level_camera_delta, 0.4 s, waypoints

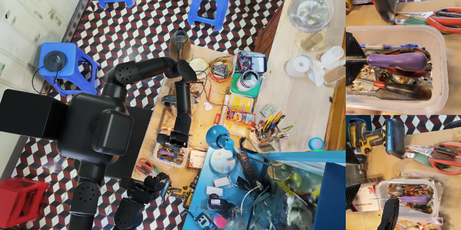R -60 1197 -106, 35 93 10, 28 -21 94, 30. L 8 1394 25, -2 91 -42, 25 41 87, 7. Camera 1486, -1 98 19, 100 1 0

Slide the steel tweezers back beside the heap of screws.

R500500500500500500501 L500492503500500500519
